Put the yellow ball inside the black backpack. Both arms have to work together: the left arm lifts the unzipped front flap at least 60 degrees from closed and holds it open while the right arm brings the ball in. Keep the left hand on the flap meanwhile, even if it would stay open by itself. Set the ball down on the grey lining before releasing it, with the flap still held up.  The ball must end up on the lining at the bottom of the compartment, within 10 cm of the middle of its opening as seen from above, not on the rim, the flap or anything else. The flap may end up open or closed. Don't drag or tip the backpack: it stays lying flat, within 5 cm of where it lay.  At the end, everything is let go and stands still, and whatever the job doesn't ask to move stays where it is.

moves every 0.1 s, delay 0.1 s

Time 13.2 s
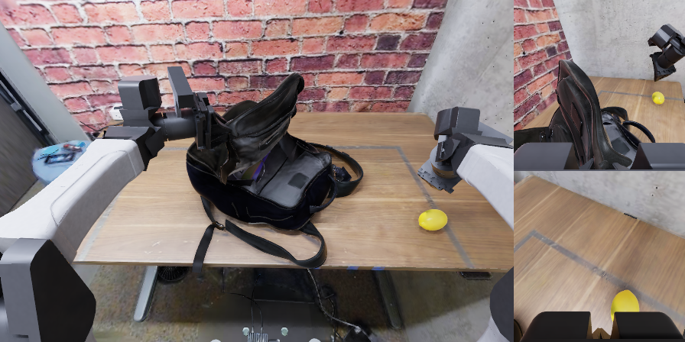C547 R619626355557570544555507417000 L496588366591510541540516410014

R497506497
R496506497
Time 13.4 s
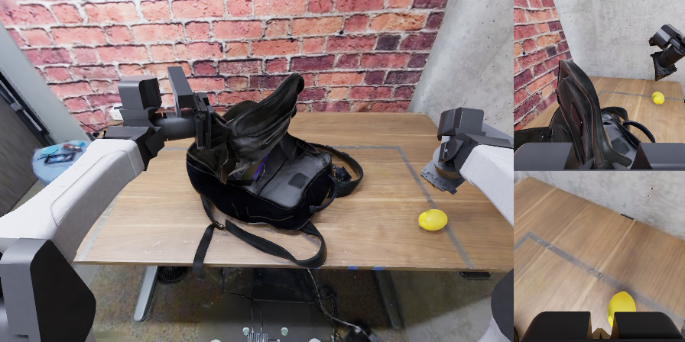C547 R620626355557570543554507416000 L496588366591510541540516410014

R496515490497503501540
R496524482496507501540
R500546475492512502540
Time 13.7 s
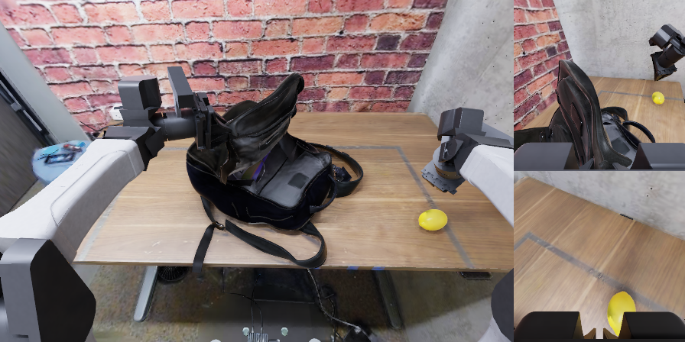C547 R620627354558570542553507416019 L496588366591510541540516410014

R504562471490515503540
R510560478492515503527
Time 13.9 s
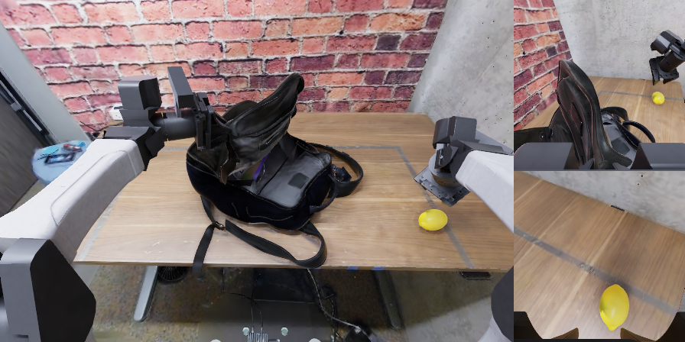C547 R620632351559572536548504413053 L496588366591510541540516410014

R516560484493514503517
R515551492495511502500
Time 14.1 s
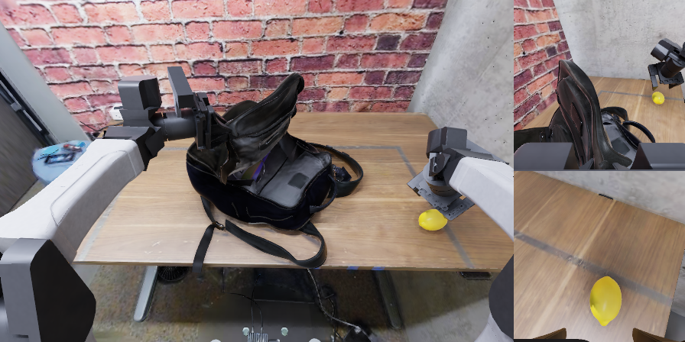C547 R621640348560574529543501410075 L496588366591510541540516410014

R516540496497508501500
R507522502500503500500
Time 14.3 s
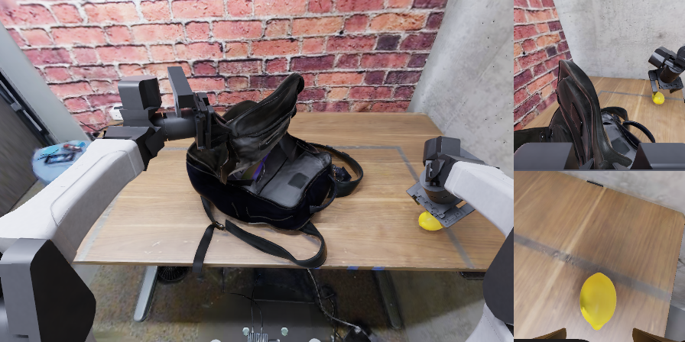C547 R624646346561576523538498407075 L496588366591510541540516410014

R498509505502499500500
R496506505
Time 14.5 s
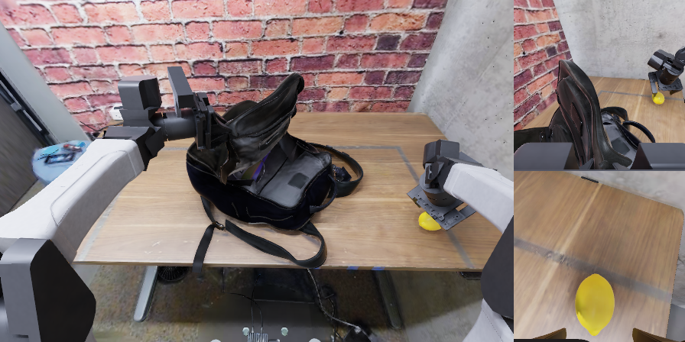C547 R625648346561576522536498407075 L496588366591510541540516410014

R497506504
R498507503
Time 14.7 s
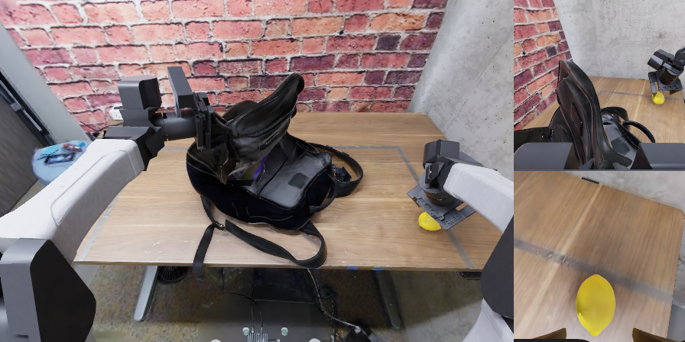C547 R625648346561576522536498407075 L496588366591510541540516410014

R498507503
R498507503
R499507502
R499506502
R498507501
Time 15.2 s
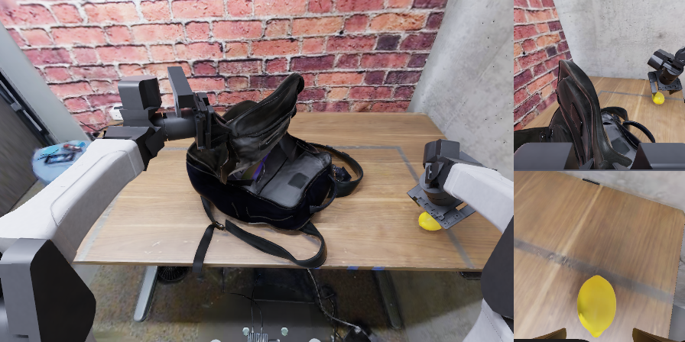C547 R625648346561576523536499407075 L496588366591510541540516410014

R498507500
R498508499
